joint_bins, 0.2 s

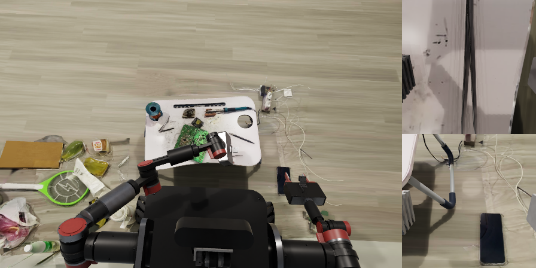R joints 65 -70 -71 -135 28 63 1, 307 -394 118, 77 2 -64, 1 -100 -2, 70. L joints -135 -118 163 -44 -41 64 18, 421 -117 31, 4 -38 -93, -100 -9 -1, 70. Camera 40 34 1248, 37 0 -93, 4 -100 1

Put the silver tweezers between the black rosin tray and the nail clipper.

128 128 128 128 128 128 128 255 128 128 128 128 128 128 128 234
